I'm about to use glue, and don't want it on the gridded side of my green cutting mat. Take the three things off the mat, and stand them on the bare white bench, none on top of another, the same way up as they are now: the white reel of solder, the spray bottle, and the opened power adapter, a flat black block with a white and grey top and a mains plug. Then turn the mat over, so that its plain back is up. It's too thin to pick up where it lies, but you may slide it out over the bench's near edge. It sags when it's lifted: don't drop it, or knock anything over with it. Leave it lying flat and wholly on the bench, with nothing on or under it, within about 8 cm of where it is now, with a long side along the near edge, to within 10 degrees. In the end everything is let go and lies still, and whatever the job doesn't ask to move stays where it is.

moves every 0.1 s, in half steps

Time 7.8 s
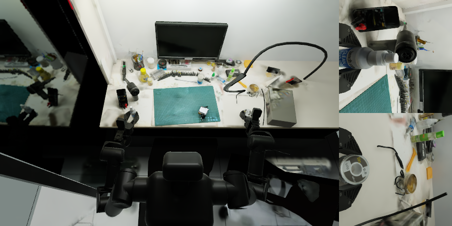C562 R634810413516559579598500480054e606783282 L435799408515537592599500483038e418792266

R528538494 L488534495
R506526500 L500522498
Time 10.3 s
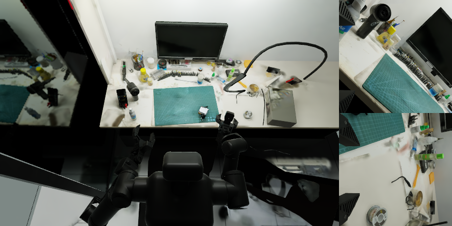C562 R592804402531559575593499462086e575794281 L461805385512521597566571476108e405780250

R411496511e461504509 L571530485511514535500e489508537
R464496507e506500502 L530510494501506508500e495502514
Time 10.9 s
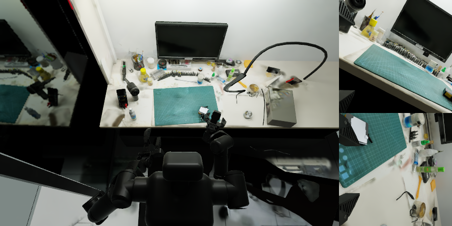C562 R576804403532558575592501460086e570794283 L472810382516518597548585477108e405782257

R452496506502506498500 L540514495510508529500
R448496506e487498515 L542512495510508529500e510514523
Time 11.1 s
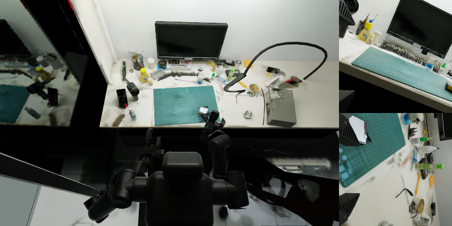C562 R573804404535558574590500457086e570794284 L476811382517516597537590479108e405783259

R458498505e511498513 L527512492500506506500e505506510
R452496508500506498500 L544512493512508527500
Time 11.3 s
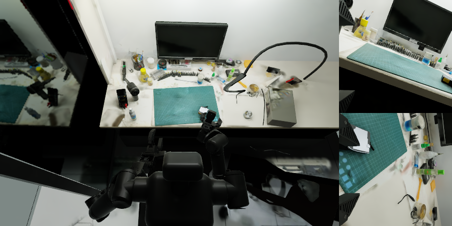C562 R569804404536558573590500456086e570794285 L479812381518514597531593481108e406784260

R450496506e488498521 L540512495512508527500e516516523
R420496508502502502500e482496525 L559526486508512527500
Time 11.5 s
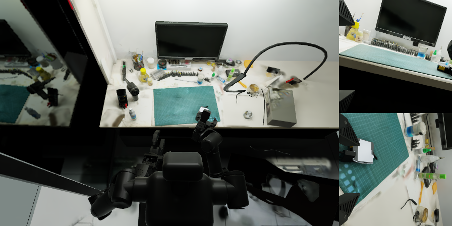C562 R563804404537558572589500454086e567794288 L484814380520513597520597483108e408786262

R464496507e499496520 L532510498510506523500e513512517
R430498507500502500500 L551522490510508527500
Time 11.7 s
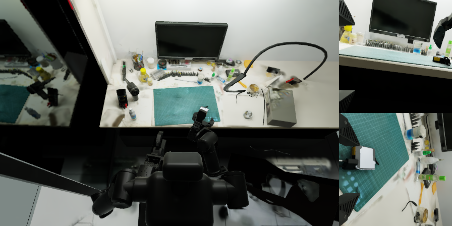C562 R557804405539558572588500453086e566793290 L488816379522511597510599487108e410787264

R448494508 L544514493512508529500
R458496507e504494522 L529514492503506512500e511508511
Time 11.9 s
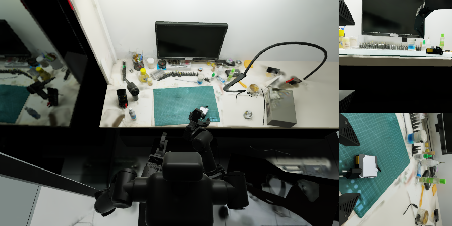C562 R551804405539558571588500452086e564793292 L492818378524510597501599489108e412789266

R480496503502502500500e518494521 L514506499503502510500
R490496505 L510500501505502508500
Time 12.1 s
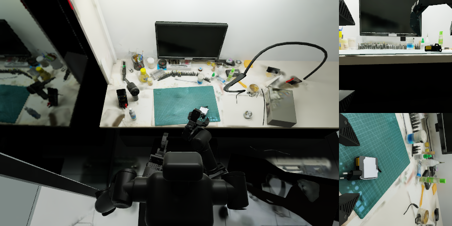C562 R550804405540558571588500452086e565792293 L493818378524510597498599490108e412789266

R492496503 L506500500
R502496502 L500496502
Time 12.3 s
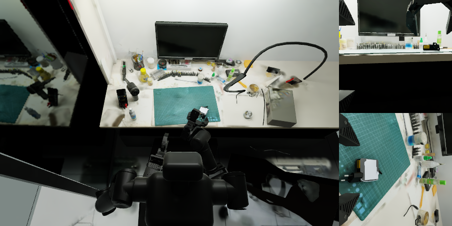C562 R549804405539558572588500452086e565792293 L494819378524510596497600491108e413789267

R502496502 L500496502
R502496502 L500496502
R502496502 L498496504
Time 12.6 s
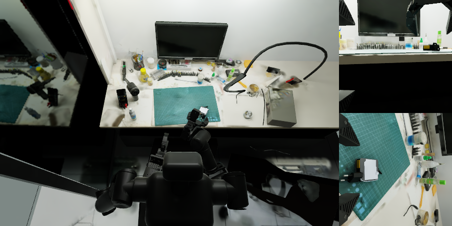C562 R550804405539558572588500452086e565792294 L494819378524510596497600491108e413789267

R502496502
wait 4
R507506510
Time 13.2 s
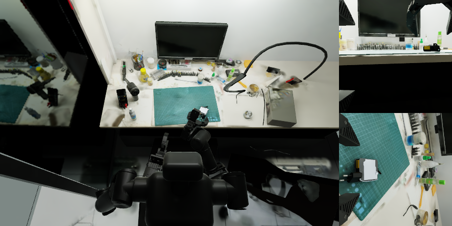C562 R550803406539557572588500452086e565792294 L494818378524509597497600491108e413789267

R511514517500498500500
R523530536500496500500
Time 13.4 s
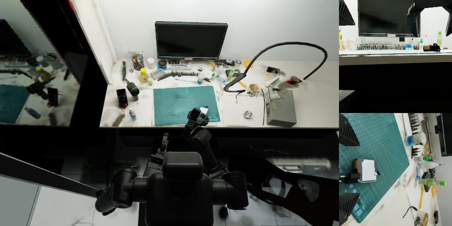C562 R551805408538557573588501453086e567792295 L494818378524509597497600491108e413789267

R532542550500494500500e548488529
R536542549e549486532
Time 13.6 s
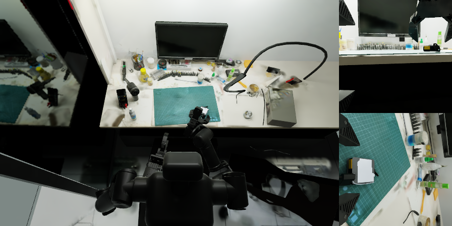C562 R554809414537557573589501454086e571791297 L494818378524509597497600491108e413789267

R529536546
R512524529498498498460
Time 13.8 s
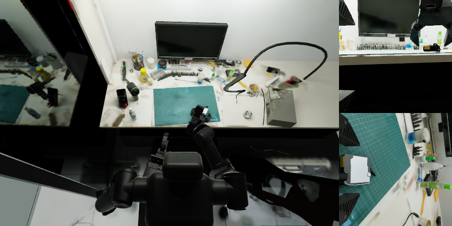C562 R556813418537557573589500455084e573790300 L494818378524509597497600491108e413789267

R507514516498500498460
R503506508500500500460e519492513
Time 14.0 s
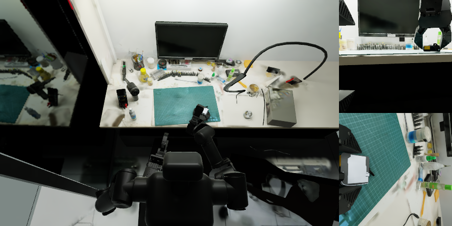C562 R557813419537557573589500455060e574789301 L494818378524509597497600491108e413789267

R500504502500500500460e519494509
R500504500500498498460
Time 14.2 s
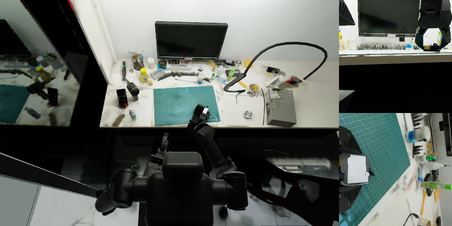C562 R557813419537557573589500455058e576789302 L494818378524509597497600491108e413789267

R498504498500500500460
R498504498500500500460
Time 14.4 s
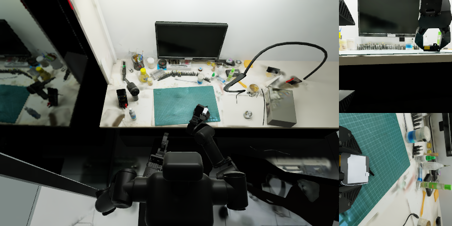C562 R557813419537557573589500455058e576789302 L494818378524509597497600491108e413789267

hold
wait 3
R500494500
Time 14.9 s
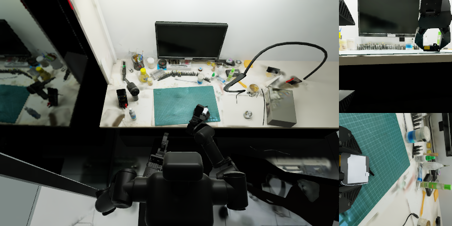C562 R557813419537557573589500455058e576789302 L494818378524509597497600491108e413789267

R500486500
R516474499 L512504501494498500500
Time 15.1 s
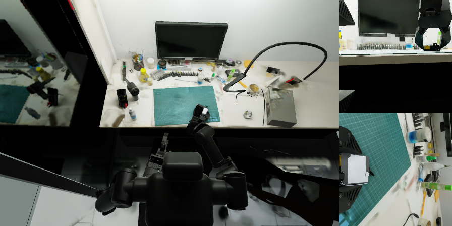C562 R557813418537558573589499455058e577789302 L494819378524510597497599490108e413789267

R534460499e535490507 L524506504490498501500
R572462497e556490496 L555510512480498503500
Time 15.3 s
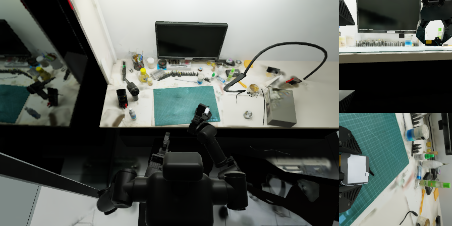C562 R561810418536558573589500455058e580788302 L497820379523516596496599485108e416791268

R598470495 L574516519472498506500
R619484485 L594512529468498504500
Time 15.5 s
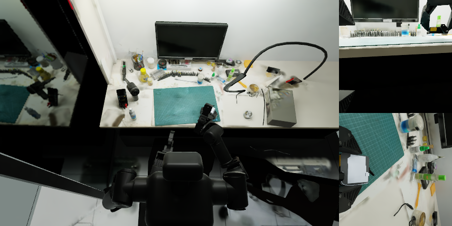C562 R571808417536558573590500455058e587787299 L505823381522528594493596473108e424794273

R629492482 L599518535466498507500
R631494482 L588512554474498506500
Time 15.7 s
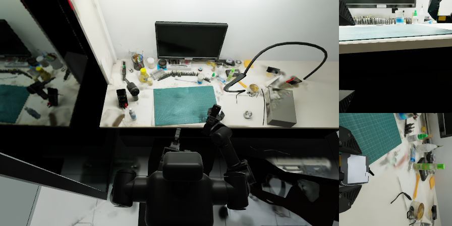C562 R583808415536558573590500455058e595785295 L515825385520540590491592461108e434797279

R629494480e557486456 L571514567480498505500
R607506484e539490459 L549512587490500503500
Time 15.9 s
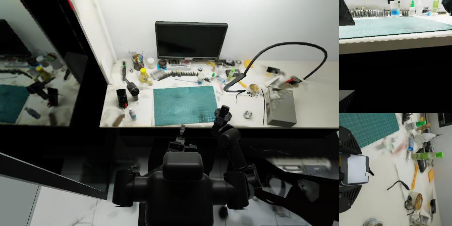C562 R595808414536557573590500456058e601784291 L522827392520546587490589456108e443798287

R587518486 L533512598
R552526492 L517510593
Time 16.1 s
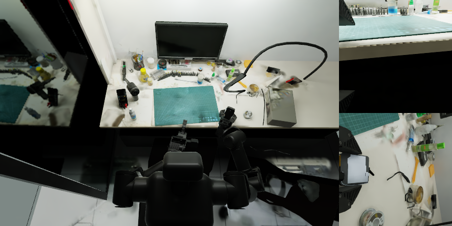C562 R602811413537557573589500455058e603783287 L525828402520546587490589455108e447796293

R530528496 L518508579e529480570
R510520499 L514506553e514482557
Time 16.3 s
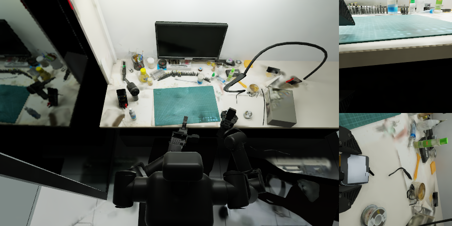C562 R604813412537557573589500455058e604783286 L526829409519546587490589455108e450795299

R504512500 L509498535
R502500502 L509500513
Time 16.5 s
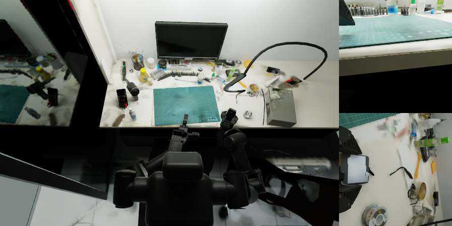C562 R604814412537557573589500455058e604783286 L527829412519546587490589455108e450794302

L504500504
L504498500
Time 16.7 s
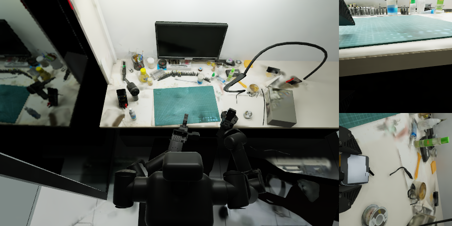C562 R604814412537557573589500455058e604783286 L527829412519546587490589455108e451794303

hold
hold
hold
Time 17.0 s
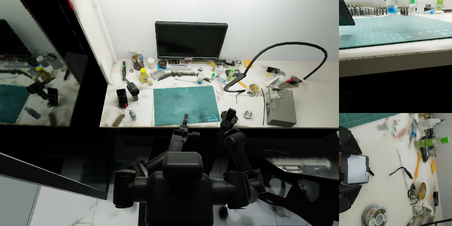C562 R604814412537557573589500455058e604783286 L527829412519546587490589455108e451794303

hold
hold
R500500500498502500525 L500508500
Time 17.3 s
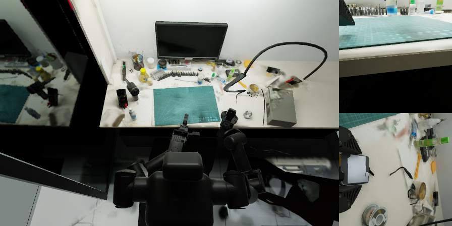C562 R604814412538557573589500454059e604783286 L528829412519546587490589455108e451794303

R500500498498502500526 L500514500
R498496496500500502523 L498526496
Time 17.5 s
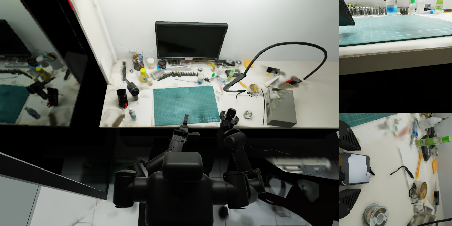C562 R604814412538558572589500454076e604783286 L528831413520545587490589456108e451794302

R496492494502500500511 L497536492
R491478481 L493536484e486498507
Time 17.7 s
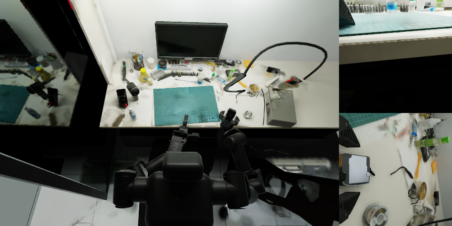C562 R604813411538557573589500454082e604783285 L528833412520545587491590456108e451794302

R484466467 L491526481e481498509
R484454451 L481524465
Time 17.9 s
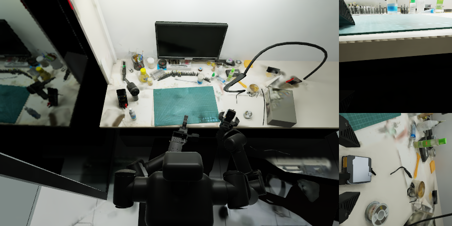C562 R602809407538557573589500454083e604783283 L527833411520543588491590458108e449794303

R489448437 L472524450
R507450427 L465524438494502502500
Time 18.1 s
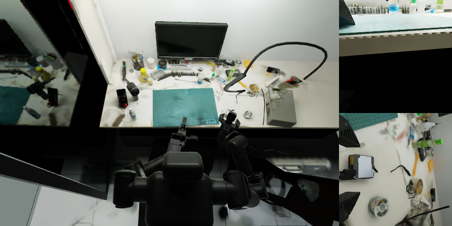C562 R601804400537557573589500454083e606783278 L524833407520543588490590458108e445794300

R522456422 L465524434494504502500
R542462417 L465524432494504500500
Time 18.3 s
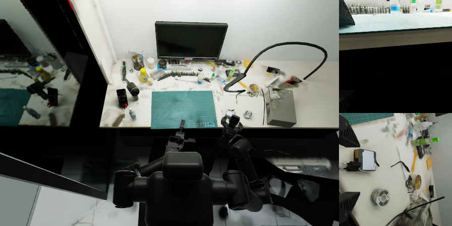C562 R604800393537557573589501454083e609781271 L521833402521543588490590458108e440795297

R552466412e521476410 L465524432494504500500e446500470
R550472420e512478415 L465524432494502502500e448498472
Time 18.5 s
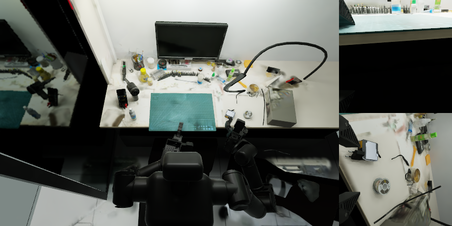C562 R608796384537557573589500455083e611778262 L517833397522543588490590458108e435795294

R545476428 L469522434494502502500
R532484449 L478524445494504500500
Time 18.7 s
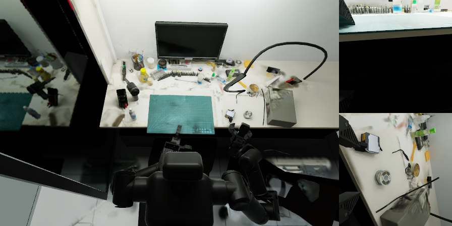C562 R612794378537557573589500455083e612776256 L515833392523543588489590459108e431795292

R524490466 L483524459494502500500
R511496483 L488524473494500502500
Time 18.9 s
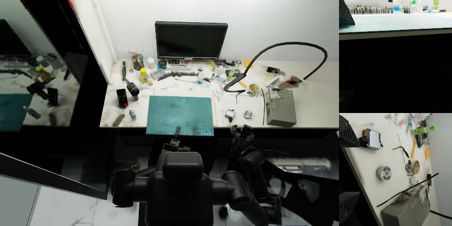C562 R614793376538557573589500454083e612775252 L514833390523543588489591459108e429795290

R504498494 L493524480494500502500
L495524484492500503500
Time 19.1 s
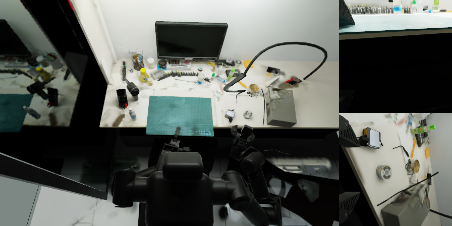C562 R614793375538557573589500454083e612774252 L513833389523543588489590459108e429795290

L497524486492500503500
L497524486494500502500
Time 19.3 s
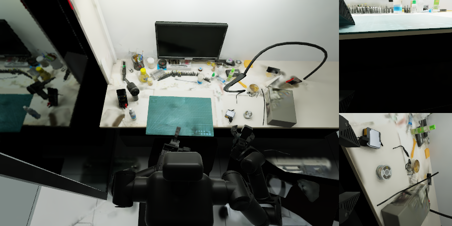C562 R614793375538557573589500454083e612774252 L513833389523543587489590458108e429795290

L497524486494502502500
L497524486494502502500
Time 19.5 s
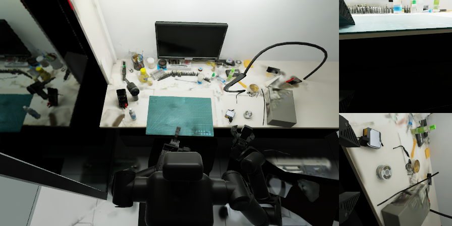C562 R614793375538557573589500454083e612775252 L513833389523543587489590459108e429795290

L495524486494500502500
L497522486494500502500
L497524486494500502500
L497516488494500502500
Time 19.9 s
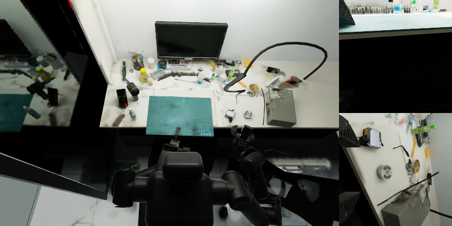C562 R614793375538557573589500454083e612775252 L513833389523543587489590459108e429794290

L497508488
L499490490504496500500
